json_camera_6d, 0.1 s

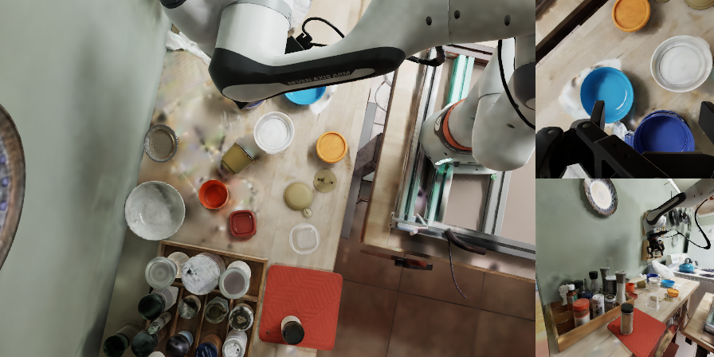R 5 -194 941, 37 19 91, -76 63 17, 81. Camera 1178, 0 -11 -99
{"arm": {"position": [0.005, -0.194, 0.941], "rotation": [0.537, 0.754, -0.378, -0.760, 0.627, 0.172], "gripper": 0.081}}

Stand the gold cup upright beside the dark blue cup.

{"arm": {"position": [-0.013, -0.179, 0.952], "rotation": [0.308, 0.850, -0.427, -0.876, 0.429, 0.221], "gripper": 0.081}}
